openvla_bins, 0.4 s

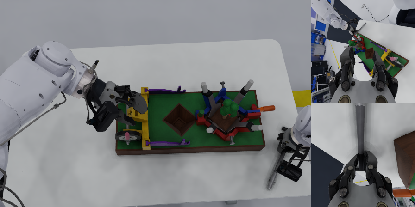R 432 147 1029, 0 39 92, -88 -44 19, 14. L -45 30 797, 82 49 29, -57 69 44, 50. Camera 1019, 0 -39 -92

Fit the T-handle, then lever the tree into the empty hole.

129 127 128 128 128 128 0 128 128 128 128 128 128 116
